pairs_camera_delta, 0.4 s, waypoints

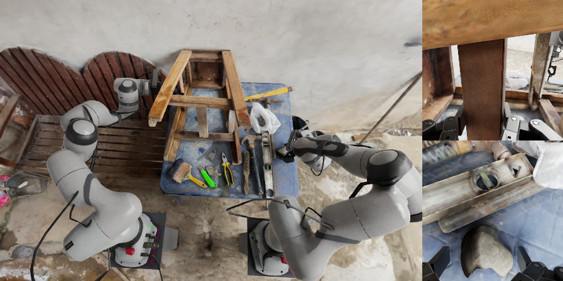R 416 66 1311, -41 17 90, 42 -84 35, 88. L -164 -280 1273, 98 5 20, 6 86 -51, 48. Camera 1244, -1 -40 -92

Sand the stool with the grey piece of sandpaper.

R: position x=+1 y=-2 z=+3 rotation rx=-0.3 ry=+0.4 rz=+1.3 | L: position x=-1 y=+0 z=+0 rotation rx=+0.1 ry=-0.1 rz=+0.1 grip=-40
